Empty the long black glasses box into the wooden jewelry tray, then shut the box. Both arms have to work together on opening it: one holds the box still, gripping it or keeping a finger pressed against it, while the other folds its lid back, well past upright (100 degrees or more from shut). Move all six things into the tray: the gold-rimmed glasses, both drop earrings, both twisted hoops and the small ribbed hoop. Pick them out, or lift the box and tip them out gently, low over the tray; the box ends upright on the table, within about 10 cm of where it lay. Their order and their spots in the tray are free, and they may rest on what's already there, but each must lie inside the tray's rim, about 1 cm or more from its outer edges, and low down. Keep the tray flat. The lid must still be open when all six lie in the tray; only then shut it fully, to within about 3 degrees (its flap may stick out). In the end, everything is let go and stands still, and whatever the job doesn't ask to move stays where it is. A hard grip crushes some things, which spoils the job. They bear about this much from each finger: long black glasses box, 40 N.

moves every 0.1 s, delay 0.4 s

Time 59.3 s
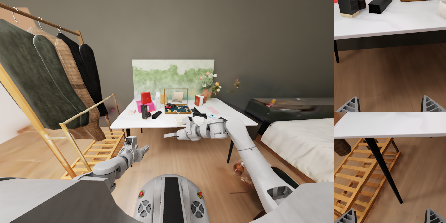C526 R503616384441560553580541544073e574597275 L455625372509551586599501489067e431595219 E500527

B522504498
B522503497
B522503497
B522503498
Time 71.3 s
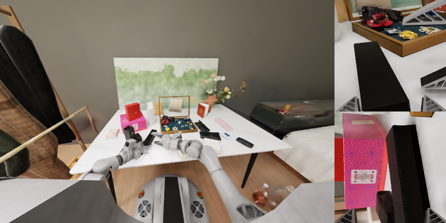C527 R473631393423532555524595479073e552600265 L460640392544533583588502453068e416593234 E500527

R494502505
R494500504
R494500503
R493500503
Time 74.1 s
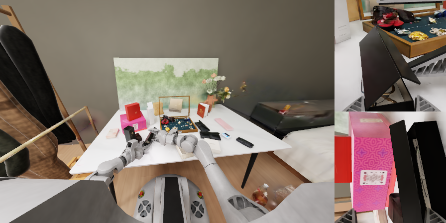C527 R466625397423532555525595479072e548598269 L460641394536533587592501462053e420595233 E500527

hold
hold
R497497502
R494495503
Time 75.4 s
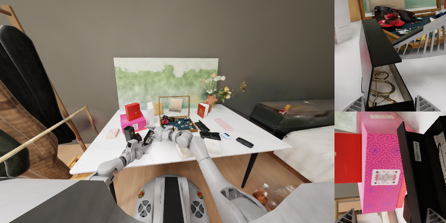C527 R459620401423532555524595479072e544595274 L459641394535533588593501462053e420595232 E500527

R492501504e505499505
R499502504
R501502503
R502501501
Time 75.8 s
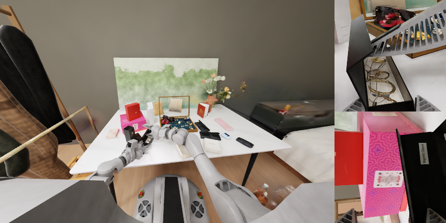C527 R453619404423532555524595479072e542593278 L459641394535533588593501462053e420595232 E500527

hold
hold
hold
hold
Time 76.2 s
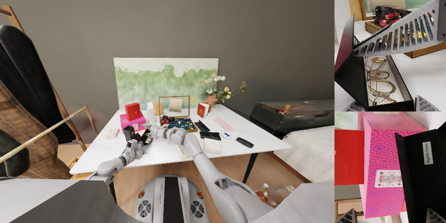C527 R452620405423532555524595479072e543593279 L459641394535533588593501462053e420595232 E500527

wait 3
R509497499
R518494497
R530492494 L501497500
R537491491 L501493499
R544491492502498495495 L501484498
R548493494504497491495 L500474499
R553492498508496486490 L499468499
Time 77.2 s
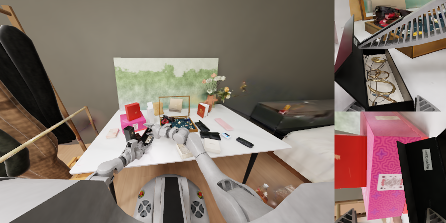C527 R457617405423531556524595479072e545594278 L459641394535533588593501462053e420595232 E500527

R557494499510494481491 L500467499
R555493501510494481490 L500474499
R553491503510495482492 L500481500
R538494502507496487493 L499489501
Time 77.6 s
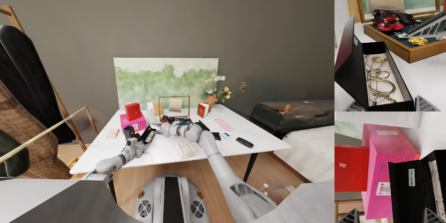C527 R475613403424535555531594484066e554596277 L459636392535534587593501462053e420594231 E500527

R525495502505497491500 L499492502
R512498501502499495500 L498494502
R505498501 L498494502
R502499501 L498494502
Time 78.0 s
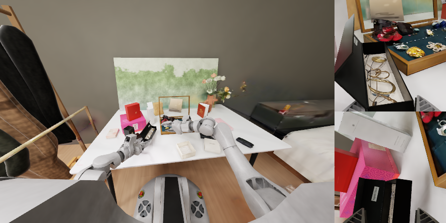C527 R495611402430545555553585498051e567595281 L460629391535534587592501462053e419594230 E500527

L498494503
L499495502
L499496502
L500497501
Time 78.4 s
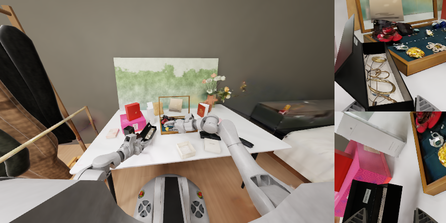C527 R499610403432548555558581501049e571594282 L460628391535534587592501462053e419594230 E500527

hold
hold
hold
hold
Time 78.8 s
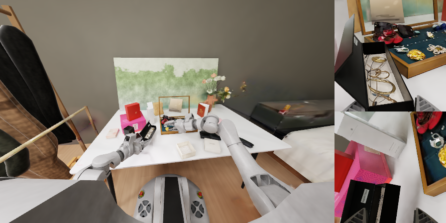C527 R499610403432548555558581501049e571594282 L460627392535533587593501462053e419594230 E500527

R507499500502499497500 L504498504500502502500
R513498500504498493500 L508496507500503503500
R525496501508496486495 L521491516501507508500
R535494501510494481495 L531486523502511512500
R539494501511493480490 L535483531504514516500
R539494502511494479490 L534486535505514518500
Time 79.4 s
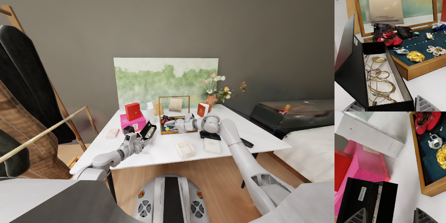C527 R501610403432549555560580503049e572594283 L461626393536533587592502461053e418594232 E500527

R538493501511494479490e542482505 L533487537505514519500
R538493501511493479490e547479502 L532485539506514519500
R544492504512494480490 L527485542507513519500
R542493503512494479490 L524486545507513519500
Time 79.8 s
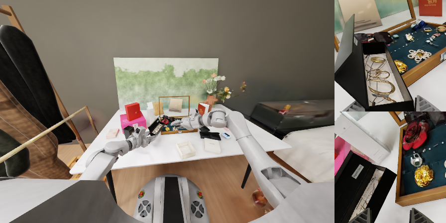C527 R515608403441557557577561517037e582590286 L475622401544537582583518447053e413592248 E500527

R536495500510494480490 L519487549508512518500
R533494499509494482491e540474493 L514487552509512517500
R528495499508495485493e539473491 L512489552509512517500
R528493503508497487500 L511490553510513517500
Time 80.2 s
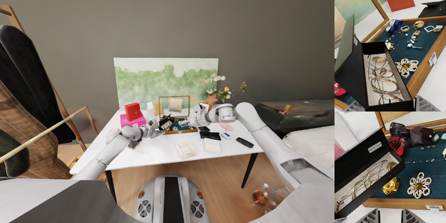C527 R530605404453563562589534532021e597583287 L492619415550544575563541434052e410585272 E500527

R516496502505498492495 L513489552510513516500
R508498500503498495500 L513489550509512516500
R502500499e512488497 L512489542507510513500
Re511488498 L511489536506508511500
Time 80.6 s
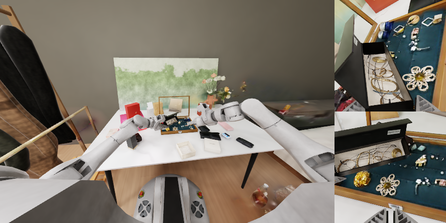C527 R543603404464565567591508541004e609575285 L500618432552548570538561430052e413574295 E500527

R501497502 L507492524504505508500
R500498501500500501505 L505493516503503505500
R498500500 L502497508502502502500
R498500500 L500499503
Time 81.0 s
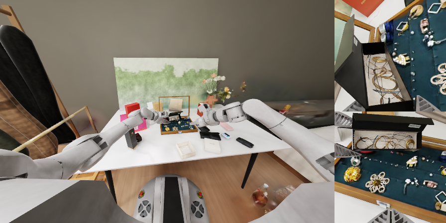C527 R546603404467565568590500543000e614571283 L506616448553552567513573433052e422561311 E500527

hold
hold
hold
hold
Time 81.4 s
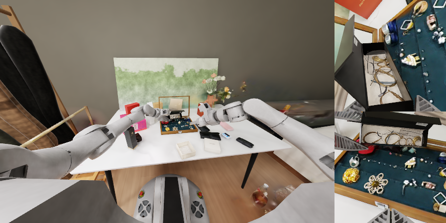C527 R547602404467565568590501543000e615570283 L509614453554552566506576435052e427555317 E500527

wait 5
L501504500506502505500
L502508500513504509500
L503511497515505511500
L501512496514504511500
L502509497512504510500
L501508498510504509500
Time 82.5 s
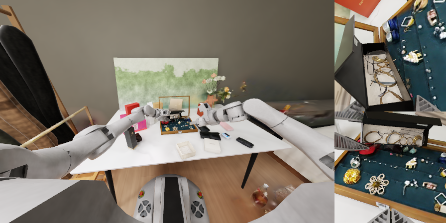C527 R546602404466565568590501543000e615570283 L509615454552551569501580440052e427556317 E500527

L501505498510503509500
L501503497511503509500
L501503497511503509500
L500504498510503509500
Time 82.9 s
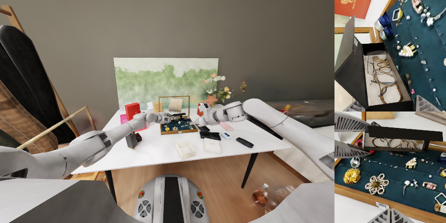C527 R546602404466565568590501543000e615570283 L510618453549544575485589457052e425559314 E500527

L500504498510503508500
L500503498511503508500
L500503498511503509500
L501502498510503509500
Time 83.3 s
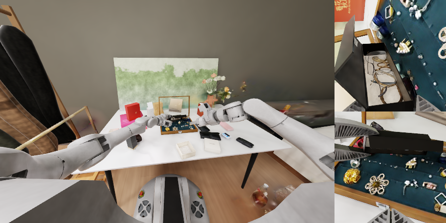C527 R546602404466565568590501543000e615570283 L511619452548539579471592473052e425561313 E500527

L501500498510503509500
L501499498511503509500
L500498498511503508500
L500498498511503508500
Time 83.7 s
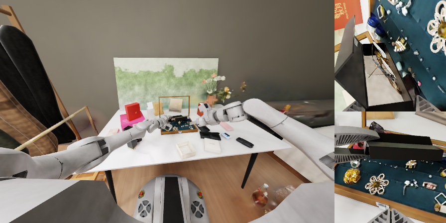C527 R546602404466565568590501543000e615570283 L512620451547532582458590489052e425563312 E500527

L498498498510503509500
L499498498510503509500
L499496498511503509505
L499494499511503509500
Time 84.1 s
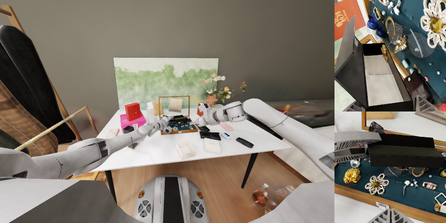C527 R546602404466565568590501543000e615570283 L514618450548525584447585505052e426563312 E500527

L498496500507501505500
L497498502
L498499501497498497500
L499499501493498494500
